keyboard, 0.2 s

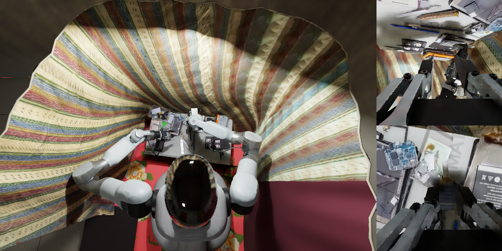R 12 1279 458, -11 95 31, 99 9 8, 20. L -108 1210 344, 79 57 23, -28 0 96, 31. Camera 1335, -1 95 32, 100 1 0

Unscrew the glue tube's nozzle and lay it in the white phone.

R> a6 r6 s8 i2 q7 j3 x16 L> x1
